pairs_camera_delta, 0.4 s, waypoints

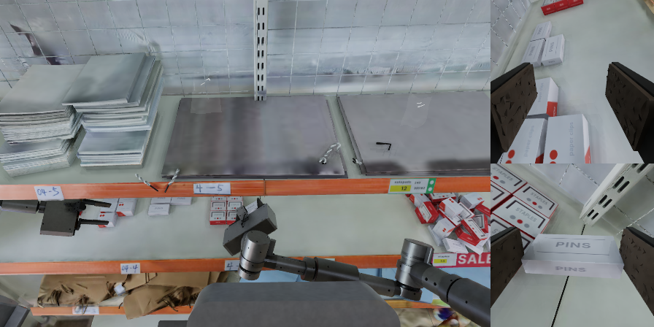R 15 142 1011, 2 -33 94, 81 -55 -21, 67. L -438 157 1013, 86 19 47, 6 88 -46, 49. Camera 918, -3 -68 -73

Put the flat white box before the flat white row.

R: grip=-11 | L: position x=+203 y=-32 z=+31 rotation rx=-14.1 ry=+9.0 rz=-8.5 grip=+1
